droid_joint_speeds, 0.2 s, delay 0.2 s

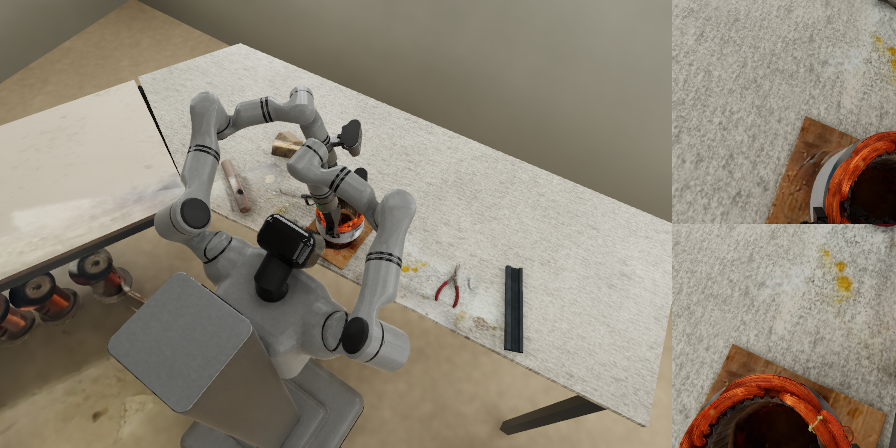R joints 110 103 -120 -66 -100 -109 332, 278 36 95, 13 -13 -98, -91 -40 -6, 25. L joints -73 -67 124 77 78 82 -168, 382 88 100, 7 -31 -95, -91 -40 6, 24. Camera -210 -299 1125, 42 29 -86, 57 -82 0

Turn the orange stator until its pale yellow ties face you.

[0.07, 0.05, 0.03, 0.19, 0.01, 0.00, 0.23, 1.00, -0.07, -0.12, -0.02, -0.26, -0.03, 0.09, 0.45, 1.00]
